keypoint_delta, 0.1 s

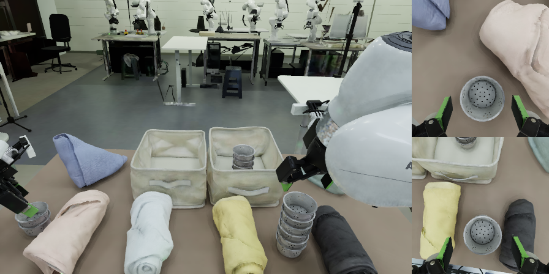R 219 356 441, -6 91 42, 99 0 14, 87. L -447 476 498, 30 91 29, 69 1 -72, 86. Camera 562, 1 48 88, 100 -2 0

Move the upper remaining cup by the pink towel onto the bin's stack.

R500500500 L500513501503500497497499504
